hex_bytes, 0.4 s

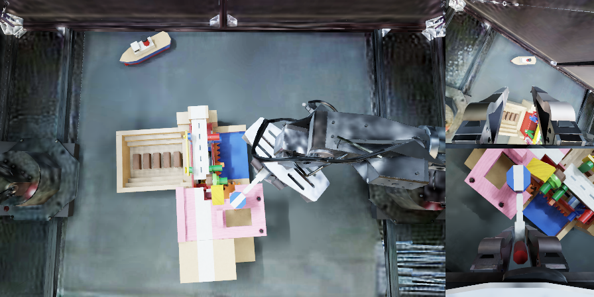R 82 499 15, -14 98 -16, -70 1 72, 13. L -358 304 199, 25 86 44, 82 -43 38, 32. Camera 699, 0 99 12, 100 0 0

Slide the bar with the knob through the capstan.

81F7F680B800800800FFF80080080080080080078A
